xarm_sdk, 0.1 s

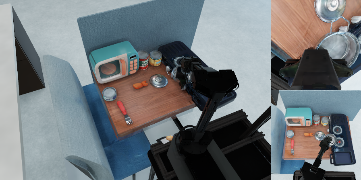R 272 -100 84, 17 -9 -98, 84 -50 19, 10. Camera -198 291 752, 58 -20 -78, -34 -94 0
arm.set_servo_cartesian([271.7, -100.3, 84.0, 169.2, -0.5, 59.4])
arm.set_gripper_position(159)

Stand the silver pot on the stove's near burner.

arm.set_servo_cartesian([271.1, -138.0, 86.6, 169.5, -0.5, 61.3])
arm.set_gripper_position(0)
